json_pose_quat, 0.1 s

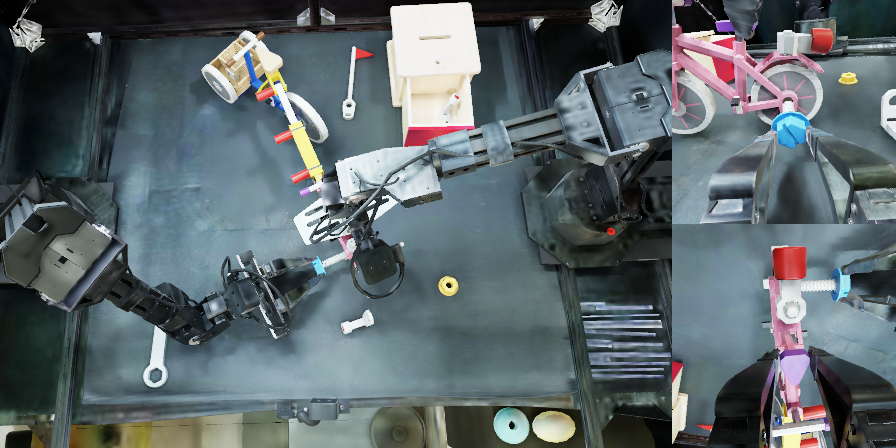R -36 -39 124, 6 3 -100, -40 92 0, 23. L -91 13 38, 40 -92 -1, -91 -40 -7, 24. Camera -290 -27 914, 30 0 -95, -3 -100 -1
{"right": {"position": [-0.036, -0.039, 0.124], "rotation": [0.035, -0.203, 0.978, 0.010], "gripper": 0.023}, "left": {"position": [-0.091, 0.013, 0.038], "rotation": [0.364, 0.580, -0.408, 0.604], "gripper": 0.024}}

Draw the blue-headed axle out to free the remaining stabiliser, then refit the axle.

{"right": {"position": [-0.036, -0.037, 0.124], "rotation": [0.034, -0.201, 0.979, 0.016], "gripper": 0.000}, "left": {"position": [-0.088, 0.006, 0.038], "rotation": [0.365, 0.581, -0.404, 0.605], "gripper": 0.000}}
